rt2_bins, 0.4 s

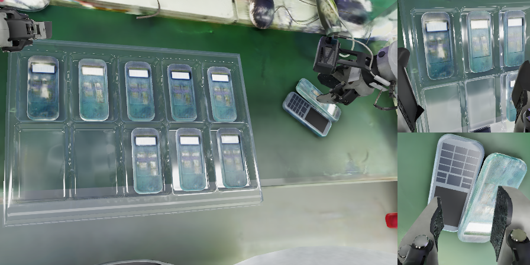R 440 -350 87, 12 23 -97, 91 -42 1, 41. L 452 242 209, 52 -35 -78, -5 -92 38, 76. Camera 146 190 704, 29 -35 -89, -11 -94 33

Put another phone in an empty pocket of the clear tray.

0 135 114 120 152 117 128 95 128 128 128 128 128 128 95
